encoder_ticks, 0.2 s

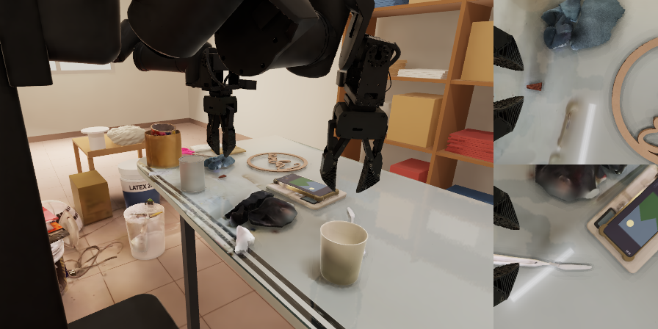R joints 8 -40 6 -114 37 61 78, 320 -380 96, 9 12 -99, 75 -66 -1, 42. L joints -31 27 -63 -99 124 22 88, 301 34 70, -1 0 -100, 15 -99 0, 32. Camera -172 -722 340, 57 76 -32, 80 -60 1
2144,1596,2119,748,2475,2741,2937,42,1696,2354,1327,923,3461,2300,3046,32

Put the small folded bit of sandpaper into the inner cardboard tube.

2132,1592,2091,803,2459,2719,2926,36,1698,2354,1331,922,3458,2305,3047,33
